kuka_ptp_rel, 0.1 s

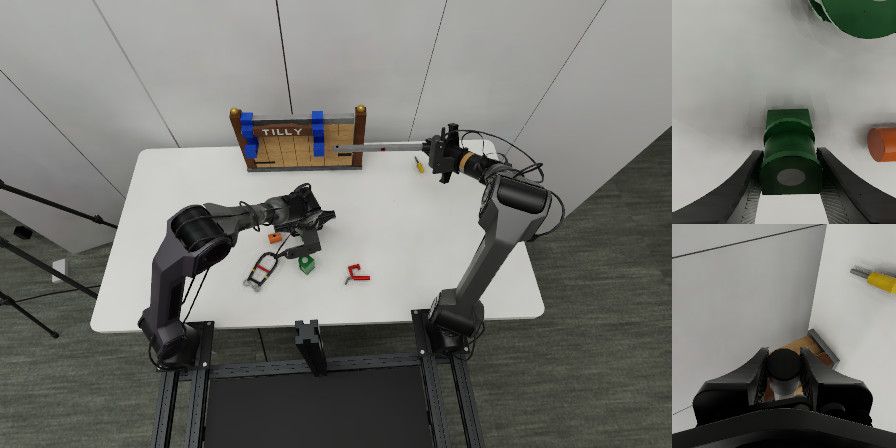R joints -26 115 -63 -84 -49 -27, 482 -346 151, 78 47 -42, -48 1 -88, 26. L joints -52 122 -79 19 48 103, 296 17 45, 25 7 -97, -23 97 1, 36. Camera -171 -48 936, 47 -2 -88, -5 -100 0

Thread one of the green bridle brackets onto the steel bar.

R: GRIP(0.0)
L: PTP_REL {A1 -0.05, A2 -0.08, A3 -0.05, A4 0.08, A5 0.20, A6 -0.10}
L: GRIP(0.0)
